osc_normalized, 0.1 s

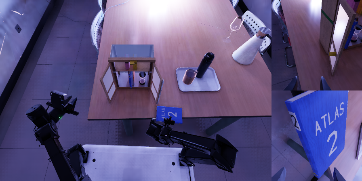R 196 -216 44, 65 -31 -70, 65 -24 72, 57. L 239 308 293, 89 -29 -34, -31 -95 -1, 27. Camera -100 -38 962, 51 3 -86, 3 -100 -2

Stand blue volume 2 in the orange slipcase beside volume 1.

[0.003, 0.014, -0.010, -0.038, -0.030, 0.093, -0.29, 0.000, 0.000, 0.000, 0.000, 0.000, 0.000, 0.35]
